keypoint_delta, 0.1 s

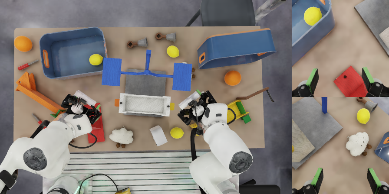R 192 802 22, -22 81 54, 75 -21 63, 83. L -228 828 14, 19 85 50, 85 12 -52, 83. Camera 931, 2 100 3, 100 -2 0

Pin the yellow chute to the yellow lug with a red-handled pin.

R505500499497498500503505495 L494499504464498519531506477
